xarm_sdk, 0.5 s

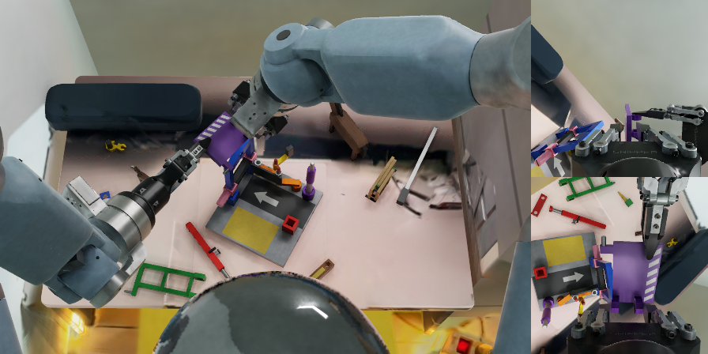R 569 -21 244, 28 23 -93, 66 66 36, 42. L 526 49 265, 74 -56 -38, 4 -52 85, 23. Camera 5 8 1215, 43 -5 -90, -11 -99 0
right.set_servo_cartesian([568.5, -21.2, 244.4, 158.6, 1.9, 134.1])
right.set_gripper_position(343)
left.set_servo_cartesian([525.9, 49.0, 265.0, 113.8, -21.3, 43.5])
left.set_gripper_position(187)

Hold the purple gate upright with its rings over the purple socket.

right.set_servo_cartesian([569.1, -20.8, 245.0, 158.6, 2.0, 134.1])
right.set_gripper_position(0)
left.set_servo_cartesian([525.0, 47.1, 265.4, 113.9, -20.9, 42.9])
left.set_gripper_position(0)
